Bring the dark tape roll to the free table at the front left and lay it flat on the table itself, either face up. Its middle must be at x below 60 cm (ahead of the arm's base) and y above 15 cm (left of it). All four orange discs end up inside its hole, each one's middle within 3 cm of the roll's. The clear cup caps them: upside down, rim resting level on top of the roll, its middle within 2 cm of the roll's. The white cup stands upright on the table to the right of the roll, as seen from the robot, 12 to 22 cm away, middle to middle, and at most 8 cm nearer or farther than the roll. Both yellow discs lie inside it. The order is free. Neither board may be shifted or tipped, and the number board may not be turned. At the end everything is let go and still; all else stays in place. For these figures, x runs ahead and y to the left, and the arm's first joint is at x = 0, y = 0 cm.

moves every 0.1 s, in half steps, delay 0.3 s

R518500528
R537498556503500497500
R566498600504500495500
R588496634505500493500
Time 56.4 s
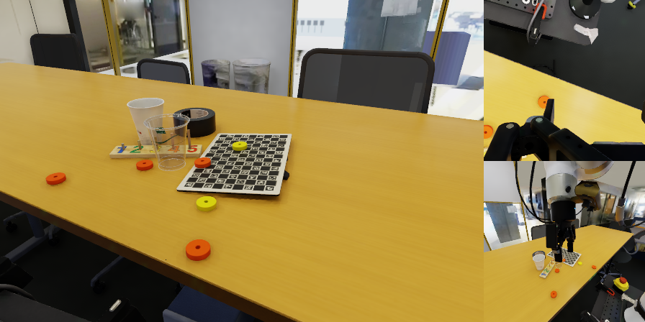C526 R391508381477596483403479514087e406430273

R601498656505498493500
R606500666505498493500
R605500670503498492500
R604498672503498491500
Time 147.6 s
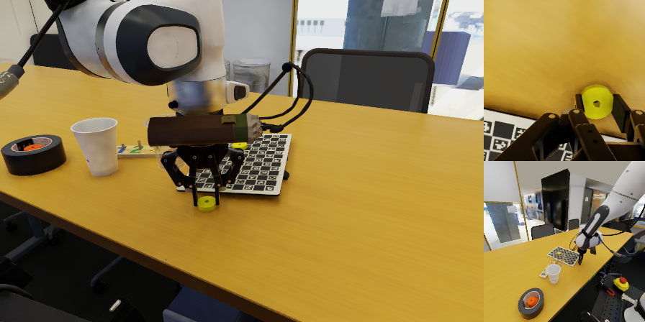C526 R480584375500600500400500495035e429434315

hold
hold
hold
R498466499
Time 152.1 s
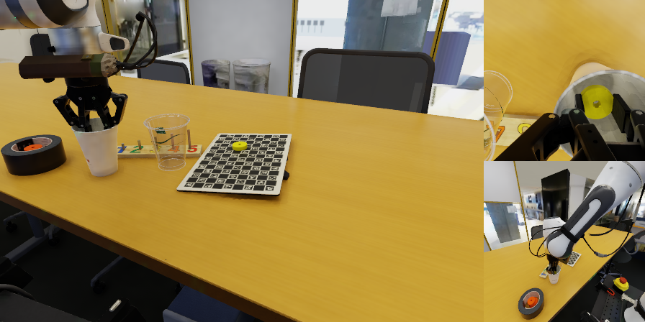C526 R423569410500600500400500496035e415433316

R501498498500500500505
R501498498500500500505
hold
hold
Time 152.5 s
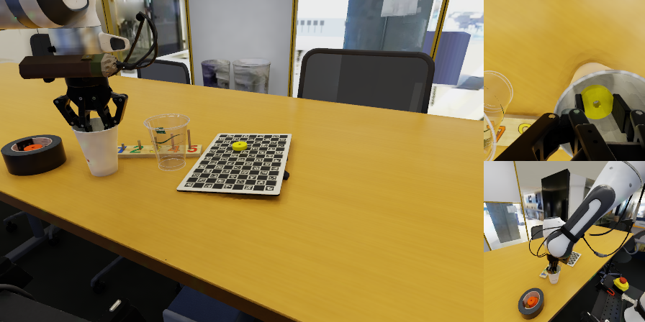C526 R423569410500600500400500496037e415433316

hold
hold
hold
hold
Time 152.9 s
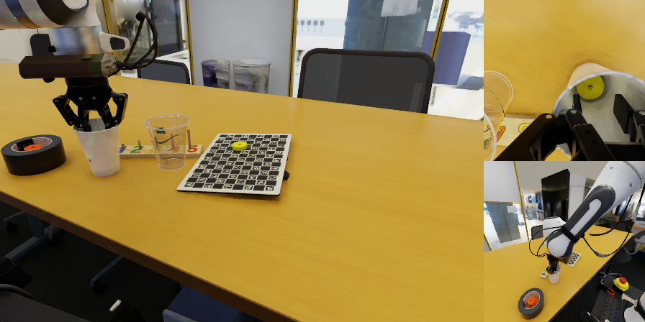C526 R423569410500600500400500496039e415432315

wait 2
R500466500
R500432500
R504384499
R506346502
R551362516
R597396531
R637442543498498506500
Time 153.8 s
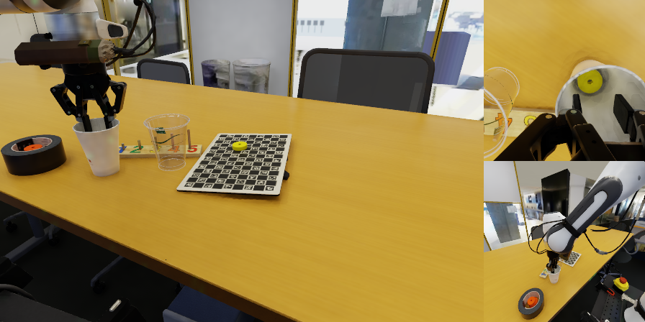C526 R424560410501600501400501496039e414431311

R659478553495498507500
R665500562495496507500
R662510569494496506500
R660520575494496506500
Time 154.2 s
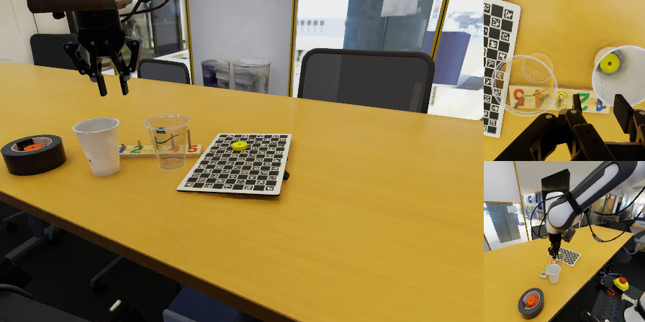C526 R434544412503600503400503497039e414429303

R659524579495496507500
R658538580495496507500
R656552580495494509500
R643584575495494509500
